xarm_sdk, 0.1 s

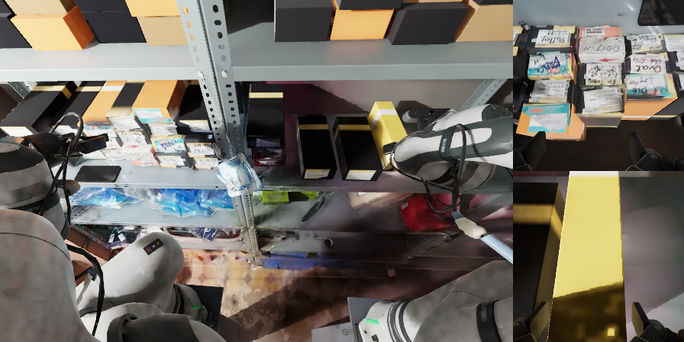R 507 -385 76, 50 3 -87, 5 -100 0, 89. L 350 520 278, 84 -1 -54, 0 100 0, 89. Camera -46 39 711, 58 7 -81, 8 -100 -4
right.set_servo_cartesian([507.0, -385.0, 75.7, -179.8, -29.9, 2.5])
right.set_gripper_position(848)
left.set_servo_cartesian([349.8, 520.4, 278.3, -179.5, 57.1, -179.8])
left.set_gripper_position(850)

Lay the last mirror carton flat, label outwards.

right.set_servo_cartesian([509.0, -385.9, 76.5, -179.5, -29.8, 2.4])
right.set_gripper_position(850)
